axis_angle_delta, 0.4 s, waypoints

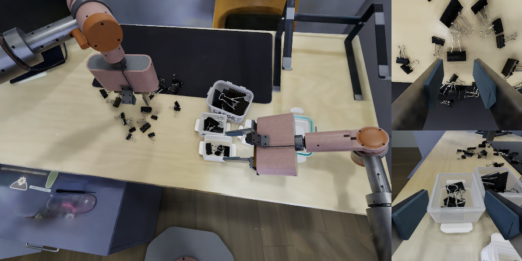R 480 -127 45, 0 90 -44, 100 0 0, 64. L 588 141 61, 0 0 -100, -5 100 0, 34. Camera 293 -95 569, 39 11 -91, 13 -99 -6

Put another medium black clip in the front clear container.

right position: -0.1 -0.1 -0.2; gripper: 5.8
left position: -0.2 -0.1 -1.0; rotation: -0.33 0.61 0.72 0.5; gripper: 3.4
